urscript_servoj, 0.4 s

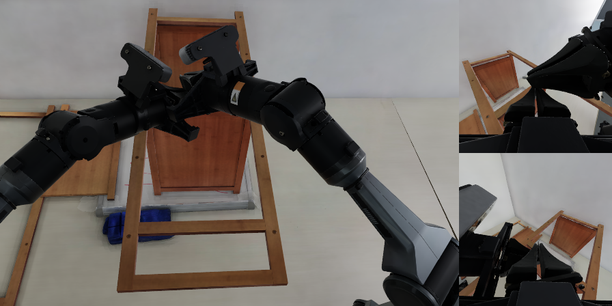R joints 44 86 -101 -4 45 3, 332 7 446, 70 57 -44, 64 -77 2, 3. L joints -37 82 -81 -23 27 20, 330 10 413, 67 -66 -35, -71 -71 -1, 3. Camera -122 1 860, 59 -10 -80, -6 -99 8
servoj([0.7628, 1.5058, -1.7595, -0.0781, 0.7794, 0.0529]) # right
rq_move(247) # right
servoj([-0.6397, 1.4253, -1.4224, -0.4002, 0.4668, 0.3428]) # left
rq_move(247) # left

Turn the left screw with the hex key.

servoj([0.7629, 1.5073, -1.7649, -0.0785, 0.7832, 0.0508]) # right
rq_move(147) # right
servoj([-0.6413, 1.4253, -1.4222, -0.4005, 0.4678, 0.3427]) # left
rq_move(255) # left
